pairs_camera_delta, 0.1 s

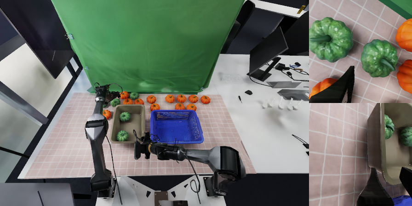R -81 244 743, -54 11 83, -3 -99 12, 43. L -337 -24 984, -2 26 96, 88 -45 14, 98. Camera 852, 3 -62 -78

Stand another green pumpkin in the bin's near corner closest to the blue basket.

R: position x=-9 y=+1 z=+14 rotation rx=+0.1 ry=+0.0 rz=+0.0 grip=-1 | L: position x=-1 y=+3 z=+23 rotation rx=-1.1 ry=-3.0 rz=+1.7 grip=+1
